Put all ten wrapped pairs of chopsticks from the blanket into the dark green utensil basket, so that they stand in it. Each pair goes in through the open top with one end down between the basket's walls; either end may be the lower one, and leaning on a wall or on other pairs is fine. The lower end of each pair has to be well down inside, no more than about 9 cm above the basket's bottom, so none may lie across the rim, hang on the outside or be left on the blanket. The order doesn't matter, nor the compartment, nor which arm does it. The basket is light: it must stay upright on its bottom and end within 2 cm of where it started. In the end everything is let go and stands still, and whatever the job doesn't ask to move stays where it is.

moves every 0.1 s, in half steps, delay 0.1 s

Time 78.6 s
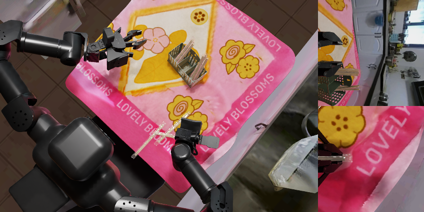C580 R533865266517598497479501402009e541773197 L480806375589521540542497409036e350764349

R500498500500500500492
R502478504499496494492
R504460507497492490492
R505442518497484481492
R506434524495478473492
R502430530496474471492
R503430532498474471492
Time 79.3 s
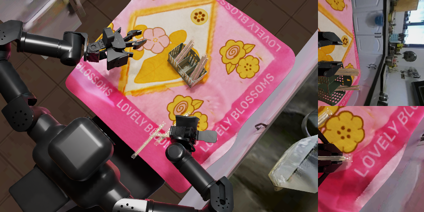C580 R534853269532594496490499400009e542768201 L480806375589521540542497409036e350764349

R505428536500474470492e503438548
R505428536500474470492e499430553
R507422539501474468492
R506422542502474470492
R505422547505474470492
